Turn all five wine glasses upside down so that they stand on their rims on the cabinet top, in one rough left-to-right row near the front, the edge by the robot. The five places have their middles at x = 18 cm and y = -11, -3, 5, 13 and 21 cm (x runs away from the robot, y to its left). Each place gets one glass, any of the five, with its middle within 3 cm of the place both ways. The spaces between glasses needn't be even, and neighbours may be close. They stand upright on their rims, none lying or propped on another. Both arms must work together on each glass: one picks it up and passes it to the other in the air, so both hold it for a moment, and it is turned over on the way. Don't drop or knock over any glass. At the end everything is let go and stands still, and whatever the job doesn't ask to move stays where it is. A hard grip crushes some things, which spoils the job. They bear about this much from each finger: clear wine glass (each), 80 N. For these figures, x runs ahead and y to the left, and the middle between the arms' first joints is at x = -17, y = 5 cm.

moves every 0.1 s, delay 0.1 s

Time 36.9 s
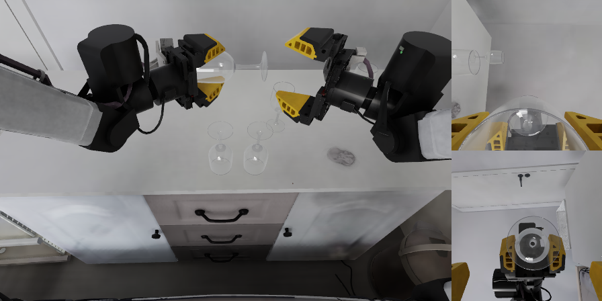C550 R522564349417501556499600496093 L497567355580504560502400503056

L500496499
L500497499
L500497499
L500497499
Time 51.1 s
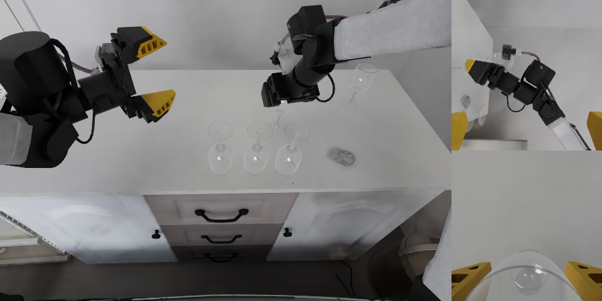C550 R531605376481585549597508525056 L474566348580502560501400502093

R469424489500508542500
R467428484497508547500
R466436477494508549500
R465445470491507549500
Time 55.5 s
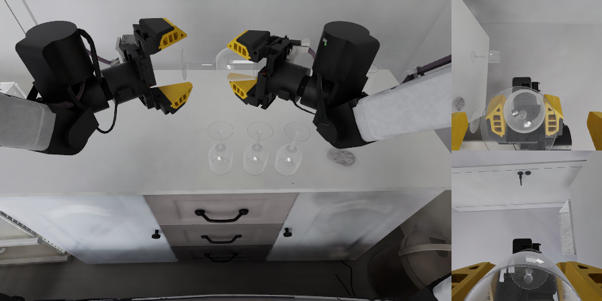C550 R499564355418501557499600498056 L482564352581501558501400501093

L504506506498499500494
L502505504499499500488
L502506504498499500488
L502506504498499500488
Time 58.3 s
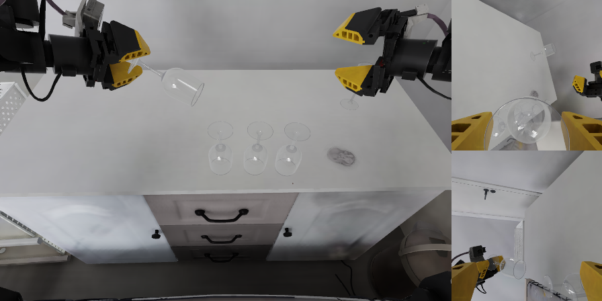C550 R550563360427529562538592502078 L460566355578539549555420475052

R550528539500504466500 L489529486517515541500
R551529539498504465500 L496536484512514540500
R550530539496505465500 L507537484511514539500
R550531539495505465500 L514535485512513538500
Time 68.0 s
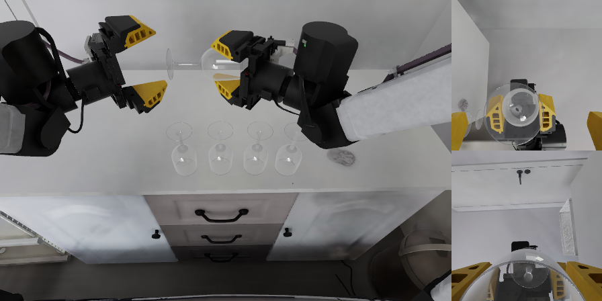C550 R492564355418501557500600497056 L471563352580500559500400500093

L518510510497501501500
L511508505497500501494
L508509502497500501494
L507509501497501500488
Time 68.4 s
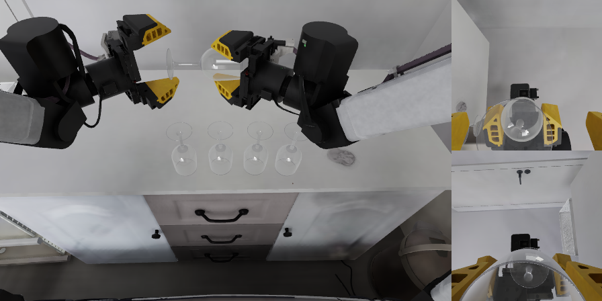C550 R492564355418501557500600497056 L475563355581500559501400500089

L506509500497501500488
L507509500497501500488
L507507500498501500488
L507507500498501500488
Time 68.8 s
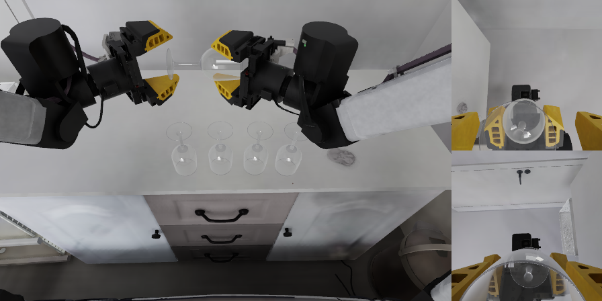C550 R492564355418501557500600497056 L475564355580501560501400501072

L504505500498501500488
L503504500498501500488
L503504500499501500488
L503503500499501500488
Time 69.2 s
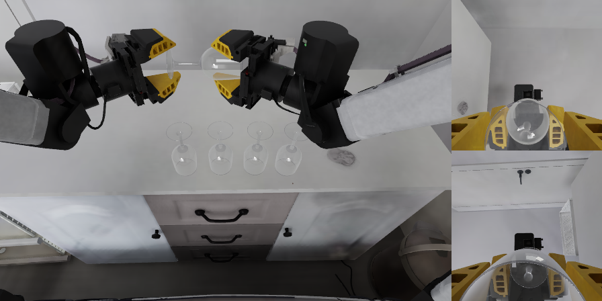C550 R492563355418501557499600498056 L476565355581501559501400501054

L503503500499501500490
L503503499499501500494
L502503499499501500494
L502502499499501500494
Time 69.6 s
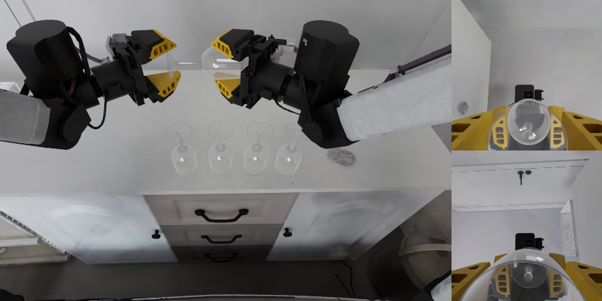C550 R493563355418501558499600498056 L476565355581502559501400501052

L502502499499501500504
L502502499
L502502499
L502502498
L501502498
L501502498
L501502499
L501502499
hold
hold
L501502499
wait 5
R501500499500499500532
R503500498500499500532
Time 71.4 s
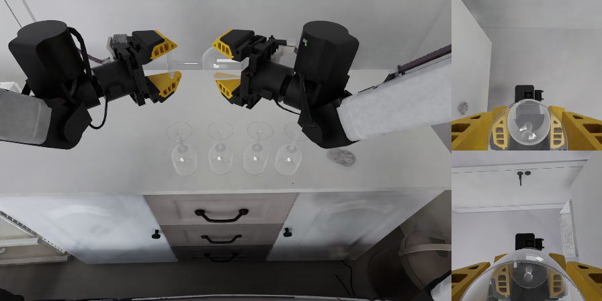C550 R493563355418501558499600498064 L477566355581502559501400502052

R515501493500499500516 L496499500
R529502489 L491497502
R547503481499499499500 L489497501
R561504475 L486497500
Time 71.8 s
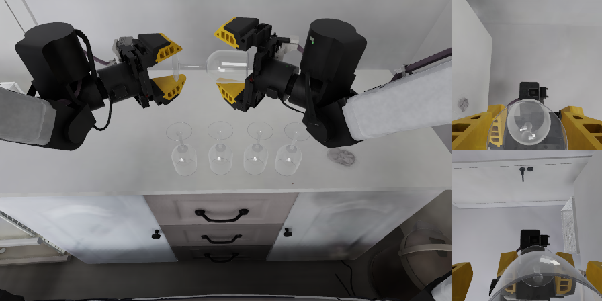C550 R496562354417500556499600499087 L478566355582502557501400503052

R563498474504499496500 L477485499510501506500
R558493474508498494500 L471472497519504512500
R550494478509498489500 L464461498528507519500
R543498481509498486500 L463451500535509524500
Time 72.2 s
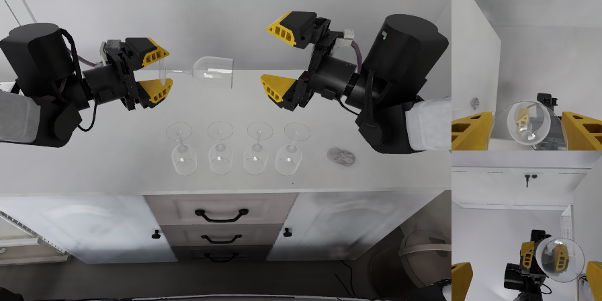C550 R517557350418498558502600505087 L470568355582508557508400503052

R536503484507499483506 L463454503537510528500
R533502488508499482506 L463461503536510531500
R531496493510500481500 L464469505535511532500
R531490496513500480500 L463472507536511534500
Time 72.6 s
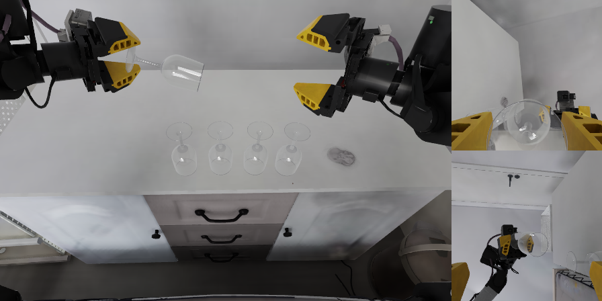C550 R530559346419514557520598504093 L455564357582524552535407489052

R530491498513501477500 L463479506535513535500
R531492500512501475500 L462491507531513537500
R533493501512501471500 L465506500525514538500
R536494503512503468500 L467514496521514540500
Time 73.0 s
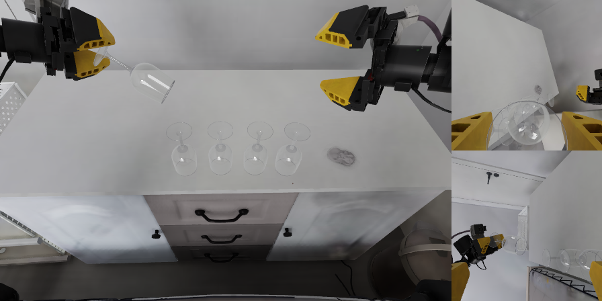C550 R538558345423528557538593505093 L446562355579540546555421473052

R536498503510503465500 L476522488517515541500
R537504501505504464500 L484528484514514540500
R536508500502504464500 L495534483513513540500
R537511500500505464500 L506537480512513539500
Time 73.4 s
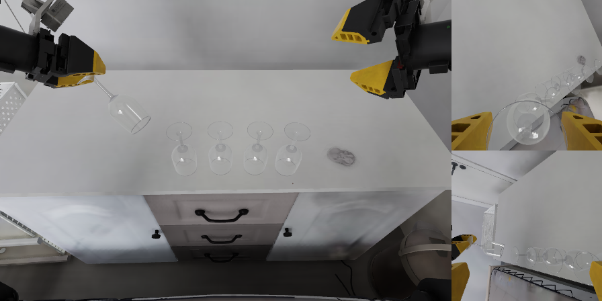C550 R546556344435549558564576507093 L439571350566563540575448459052

R535512499499505464500 L516539481512512536500
R534511498498505464500 L518540484512510533500
R531510498498504465500 L519539487510506528500
R530509498497504467500 L519538490509504524500
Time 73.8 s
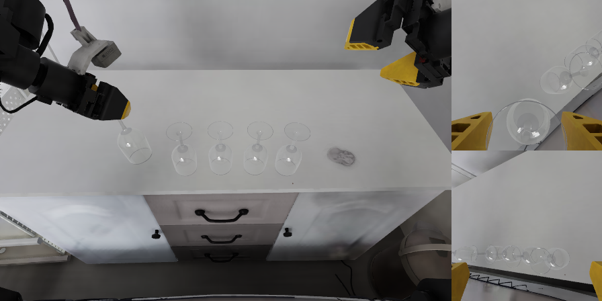C550 R555556343459569559588547505093 L449588343546580539579484440052

R528510497497504470500 L513528496507501516500
R526509497497504472500 L508521500505499509500
R523508496497504475500 L503512504504497504500
R521507496497504477500 L503511504503497502500
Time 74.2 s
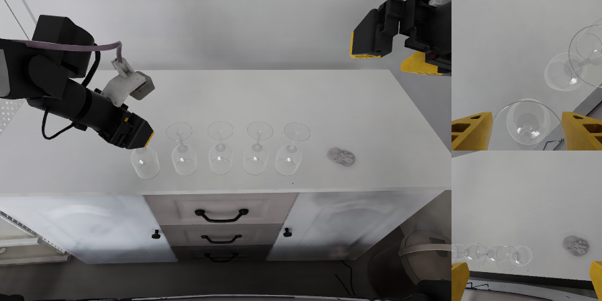C550 R560557343479578559597522505093 L455597342538582542577498436052

R519507496497504480500 L503510503501498502500
R517507495496504482500 L503510503501498501500
R514507496497504487500 L501507502
R512506497497503491500 L499506500
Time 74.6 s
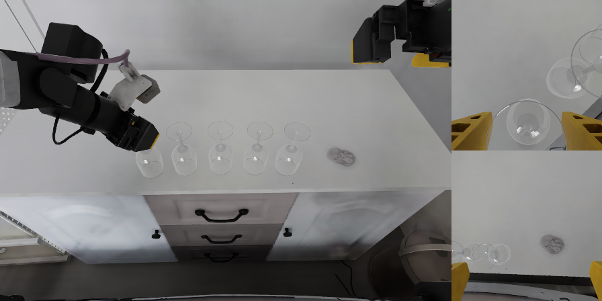C550 R562557342492580559600507505093 L456598343537581545577500437052

R510506497497503494500 L498506499
R507506496497503496500 L498506499
R506507496497503497500 L499506499
R506507496497502498500 L498506499
